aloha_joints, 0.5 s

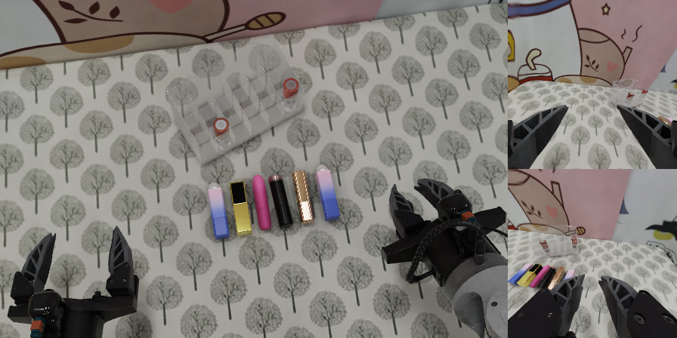R joints -121 -61 102 -136 34 43 -5, 399 -243 126, 85 15 -50, 17 -98 0, 29. L joints 125 -74 -85 -132 -20 17 9, 399 168 128, 96 -14 -25, -11 -98 16, 79. Camera 150 -5 952, 35 -5 -93, -15 -99 0
[2.183, -1.293, -1.477, -2.302, -0.358, 0.296, 0.149, 1.00, -2.119, -1.070, 1.778, -2.379, 0.591, 0.743, -0.091, 0.36]

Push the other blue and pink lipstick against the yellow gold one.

[1.722, -1.219, -1.085, -2.126, -0.757, 0.496, 0.643, 1.00, -2.119, -1.070, 1.778, -2.379, 0.591, 0.743, -0.091, 0.35]
